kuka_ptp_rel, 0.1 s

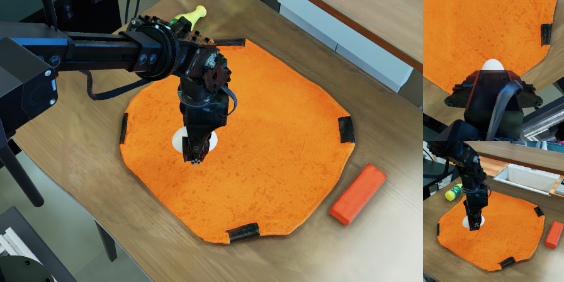R joints 6 9 31 3 48 47, 274 28 67, -4 1 -100, -68 -73 2, 39. Camera 52 -218 629, 36 35 -86, 70 -72 0

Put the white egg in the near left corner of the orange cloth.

PTP_REL {A1 3.66, A2 0.93, A3 0.86, A4 -0.18, A5 -1.14, A6 4.63}
GRIP(0.0)
